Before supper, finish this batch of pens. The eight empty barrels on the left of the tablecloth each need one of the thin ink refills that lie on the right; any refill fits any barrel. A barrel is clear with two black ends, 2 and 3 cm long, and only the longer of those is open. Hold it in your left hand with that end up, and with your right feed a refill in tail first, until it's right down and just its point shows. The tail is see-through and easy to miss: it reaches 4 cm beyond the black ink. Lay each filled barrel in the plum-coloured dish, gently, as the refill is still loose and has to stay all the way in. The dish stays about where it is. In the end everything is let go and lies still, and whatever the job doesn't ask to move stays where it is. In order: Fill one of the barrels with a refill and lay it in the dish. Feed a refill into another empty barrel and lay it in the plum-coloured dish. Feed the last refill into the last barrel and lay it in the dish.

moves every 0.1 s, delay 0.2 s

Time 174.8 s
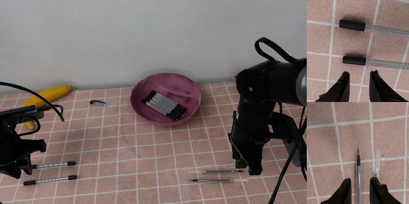C545 R541626325500600499500499400017 L420626323501600501591499541019

L499505497498429500500
L499505498498429500500
L499505498498428500500
L499505498498452500500
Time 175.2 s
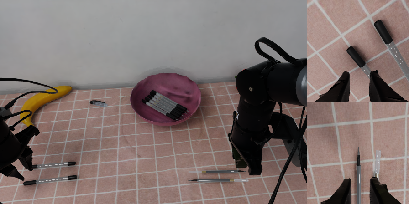C545 R541626325500600499500499400017 L421626323501600501532499595019

L499505498498475500500
L499505498498493501500
L499505498
L500505498
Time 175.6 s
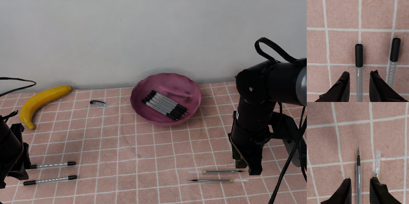C545 R541626325500600499500499400017 L421626323500600501491499600019

L499505498
L499504499
L500503499
hold
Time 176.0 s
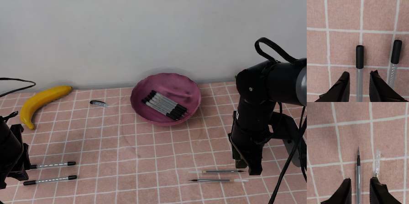C545 R541626325500600499500499400017 L420627323500600500490500599019

hold
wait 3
R499509500 L499509500
R498516500 L499516500
R497519501 L498520499
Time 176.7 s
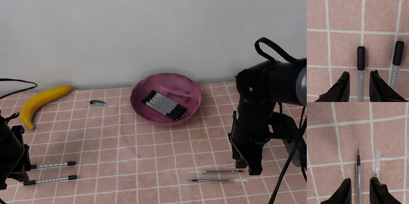C545 R541627325501600499500499400017 L420628323499600499490501600019

R496515502 L499517497
R496512502 L499514498
R497510501 L499511498
R497509501 L500510498
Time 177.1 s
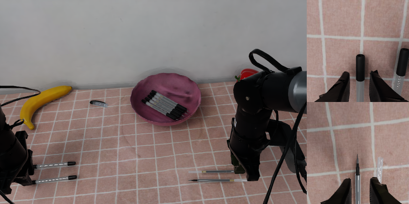C545 R541632325501600498500498400017 L420633323499600499490501600019

R497509501 L500510498
R497507501 L500508498
R497507501 L500508498
R497507501 L500508498
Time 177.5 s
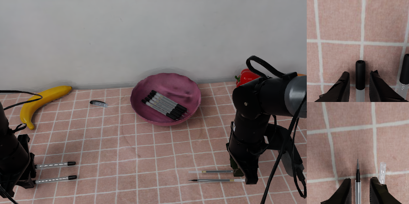C545 R541636325501600498500498400017 L420636323499600500490500599019

R497505501 L500506498
R497502501 L500504498
R497501501 L500503498
R497501501 L500503498
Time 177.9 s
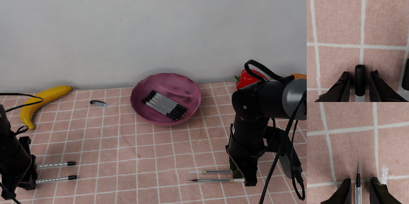C545 R541637325501600498500498400017 L420638323499600500490500599019

R497501501 L500502498
R497501501 L500502498
R498501501 L500502498
L500502498
L501502498
L501502498
R499501500500499500483 L501502498499500499480
R499501500500499500483 L500502498499499499480
R500501498 L501502496498499499492
R501501497 L501502495498499499492
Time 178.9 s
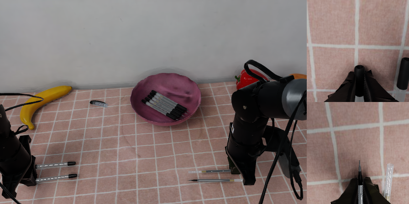C545 R540637326500600500500500400004 L420638324499600502491498600008

R501501497 L501502495498499499492
R501501497 L501502496
R501494498 L506492497502504501492
R501487498 L511483499507509502492
